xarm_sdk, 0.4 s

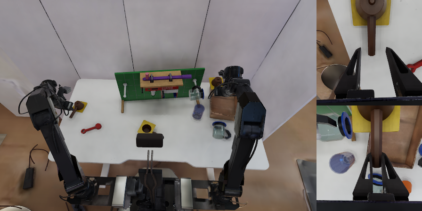R 458 -349 205, 53 0 -85, 2 -100 1, 16. L 417 508 81, 25 -5 -97, -21 -98 0, 41. Camera -170 -31 992, 57 2 -82, 3 -100 0
right.set_servo_cartesian([458.4, -348.8, 205.3, 179.3, -31.8, 1.5])
right.set_gripper_position(139)
left.set_servo_cartesian([416.5, 508.5, 80.8, -179.9, -14.8, -12.1])
left.set_gripper_position(361)

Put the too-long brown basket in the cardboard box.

right.set_servo_cartesian([506.4, -426.2, 130.2, 180.4, -30.4, -10.7])
right.set_gripper_position(0)
left.set_servo_cartesian([416.6, 508.4, 80.8, -179.9, -14.8, -12.1])
left.set_gripper_position(368)
